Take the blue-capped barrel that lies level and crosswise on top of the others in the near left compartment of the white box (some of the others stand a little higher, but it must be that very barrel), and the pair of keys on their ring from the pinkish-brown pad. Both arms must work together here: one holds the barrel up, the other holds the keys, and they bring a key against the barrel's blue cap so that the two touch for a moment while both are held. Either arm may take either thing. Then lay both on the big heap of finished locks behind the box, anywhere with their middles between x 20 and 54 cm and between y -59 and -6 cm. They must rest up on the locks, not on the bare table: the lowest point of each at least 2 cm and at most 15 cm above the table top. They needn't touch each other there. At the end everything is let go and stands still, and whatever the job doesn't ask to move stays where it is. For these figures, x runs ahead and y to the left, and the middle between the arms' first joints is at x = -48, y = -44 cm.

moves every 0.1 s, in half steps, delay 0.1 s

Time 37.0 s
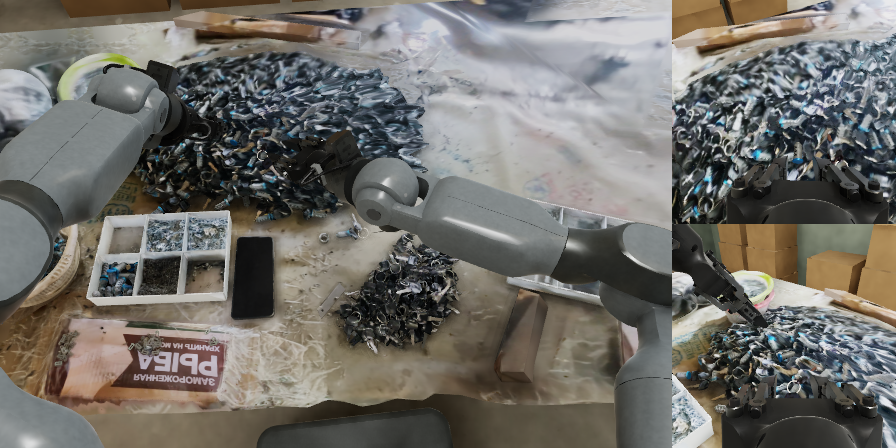C562 R469694394438550560570501571040e598648308 L443692406519581555594500467030e422593286

hold
hold
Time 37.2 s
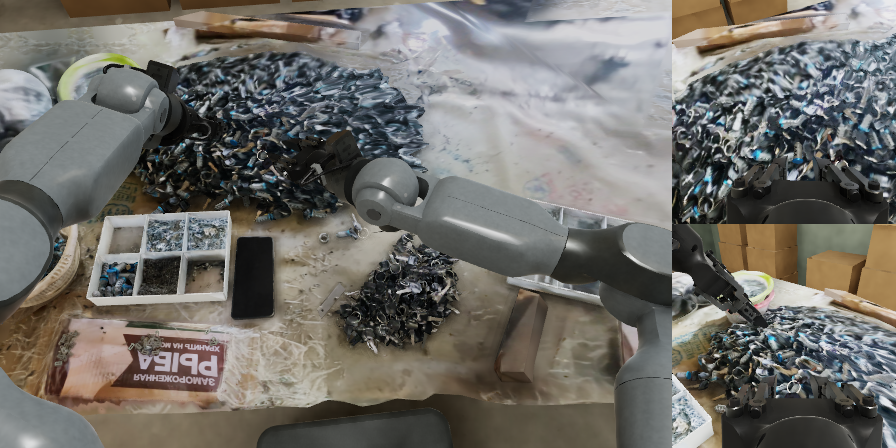C562 R469694394438550560570501571040e598648308 L443692406519581555594500467030e422593286

hold
hold
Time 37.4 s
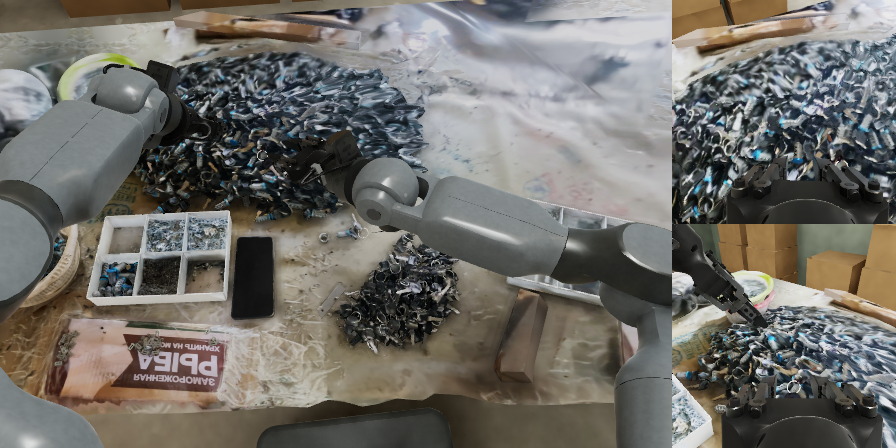C562 R469694394438550560570501571040e598648308 L443692406519581555594500467030e422593286

done
